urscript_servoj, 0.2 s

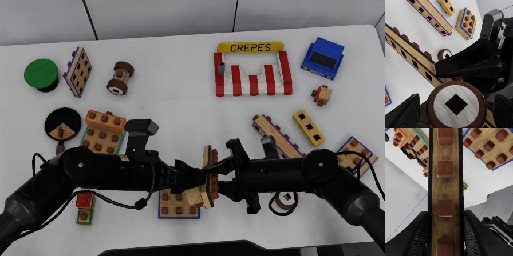R joints 19 81 -42 70 45 26, 249 -66 185, 20 77 -60, -77 -26 -59, 31. L joints -37 85 -61 -55 43 14, 239 -17 238, 10 -78 -62, -33 -61 72, 65. Camera 24 -13 940, 40 -2 -92, -6 -100 0
servoj([0.3295, 1.4189, -0.7255, 1.2211, 0.7884, 0.4624]) # right
rq_move(175) # right
servoj([-0.6381, 1.4813, -1.0596, -0.9557, 0.7572, 0.2526]) # left
rq_move(87) # left

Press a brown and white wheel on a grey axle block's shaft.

servoj([0.3331, 1.4180, -0.7229, 1.2137, 0.7873, 0.4597]) # right
rq_move(255) # right
servoj([-0.6269, 1.4602, -1.0523, -0.9445, 0.7656, 0.2474]) # left
rq_move(85) # left
